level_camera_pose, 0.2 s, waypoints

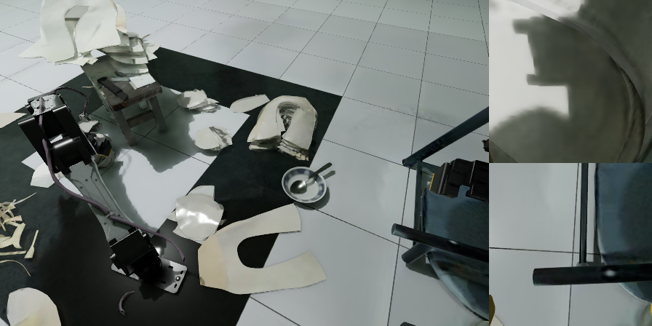R 426 403 253, 19 89 42, 91 0 -41, 93. L -554 664 604, 4 99 15, 99 -2 -12, 93. Camera 701, -1 77 64, 100 1 0
R606601313519589542591500459093 L361666401504599515599498488093

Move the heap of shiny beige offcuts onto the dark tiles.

L361666401503599516599499488094
